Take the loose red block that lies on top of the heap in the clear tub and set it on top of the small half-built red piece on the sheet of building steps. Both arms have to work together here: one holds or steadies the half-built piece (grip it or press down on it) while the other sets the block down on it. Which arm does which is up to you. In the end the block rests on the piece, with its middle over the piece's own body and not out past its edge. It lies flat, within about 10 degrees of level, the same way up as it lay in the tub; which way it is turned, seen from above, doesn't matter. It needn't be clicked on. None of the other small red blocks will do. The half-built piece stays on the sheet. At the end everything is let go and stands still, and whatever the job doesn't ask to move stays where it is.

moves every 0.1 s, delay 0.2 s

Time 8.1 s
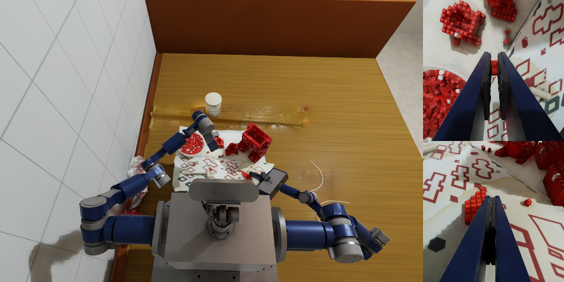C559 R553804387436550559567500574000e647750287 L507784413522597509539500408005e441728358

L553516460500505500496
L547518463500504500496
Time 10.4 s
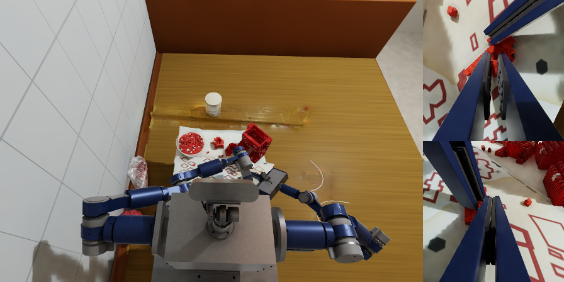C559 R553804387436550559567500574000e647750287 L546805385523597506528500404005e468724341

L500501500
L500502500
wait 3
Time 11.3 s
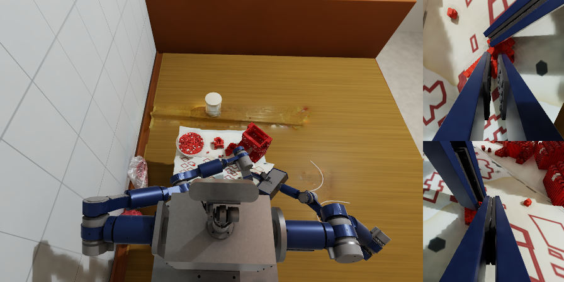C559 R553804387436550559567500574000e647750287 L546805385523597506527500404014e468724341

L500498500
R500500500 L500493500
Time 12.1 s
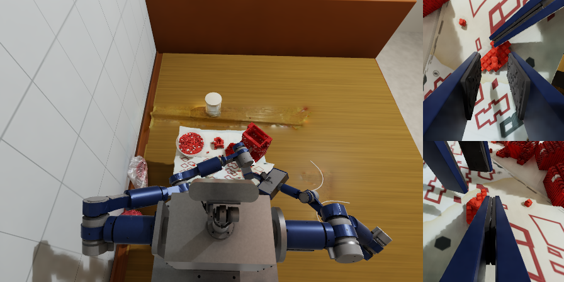C559 R554801385436550558567500574017e650748286 L545794385523597506527500404042e467725342

R519487484500500500510 L493487498
R511494491 L495494499
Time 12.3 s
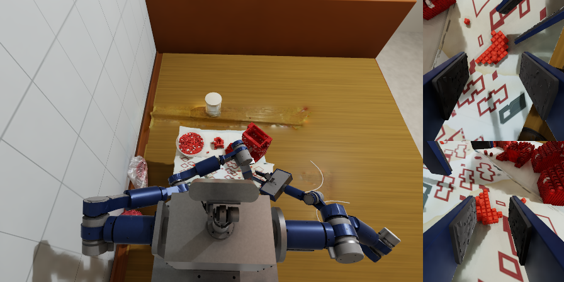C559 R558797382436550558567500574038e655743284 L544789385524597506527500404049e466727342

R503498498 L498499499e502502496
Le503501496
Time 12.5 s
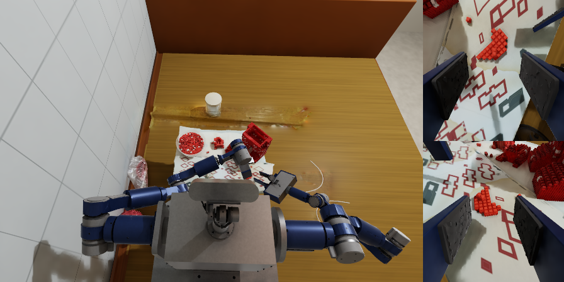C559 R561796379436550558567500574041e658739284 L542788384523597506527500404049e465728342

hold
hold
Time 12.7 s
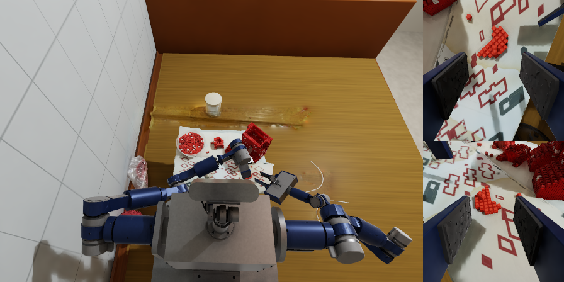C559 R561796380436550558567500574041e658739284 L542788384523597506528500404049e465728341

hold
hold
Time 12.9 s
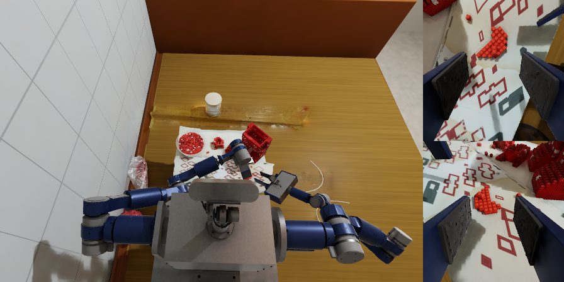C559 R561796380436550558567500574041e658739284 L542788384523597506528500404049e466728341

hold
hold
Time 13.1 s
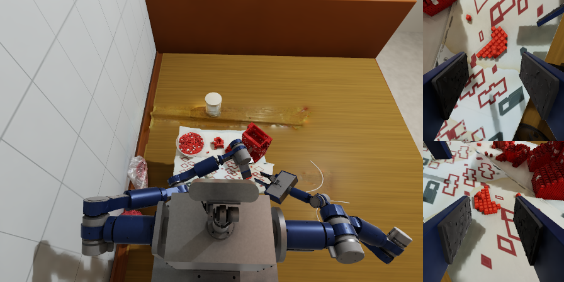C559 R561796380436550558567500574041e658739284 L542788384523597506527500404049e466728341

hold
hold
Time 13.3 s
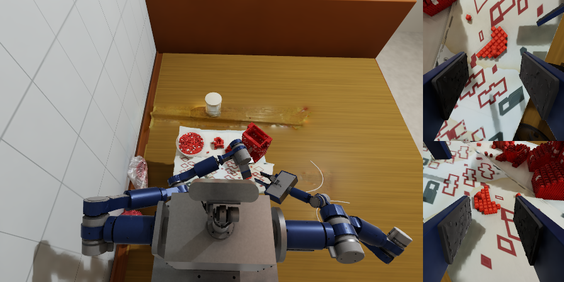C559 R561796380436550558567500574041e658739284 L542788384523597506527500404049e466728341

hold
hold
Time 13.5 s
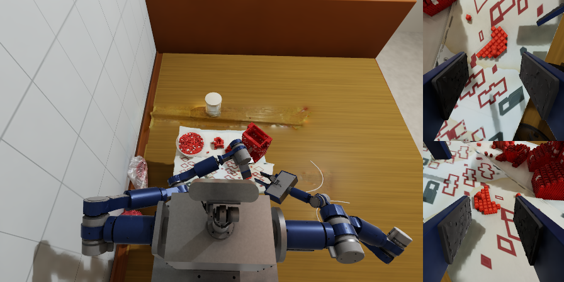C559 R561796380436550558567500574041e658739284 L542788384523597506527500404049e466728341

hold
hold
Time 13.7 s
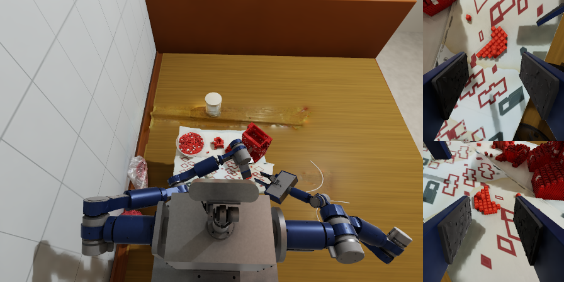C559 R561796380436550558567500574041e658739284 L542788384523597506527500404049e466728341

hold
hold
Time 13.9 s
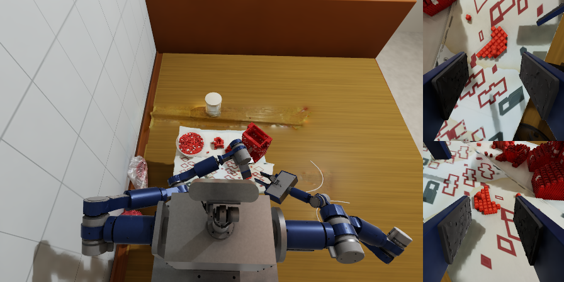C559 R561796380436550558567500574041e658739284 L542788384523597506527500404049e466728341

done
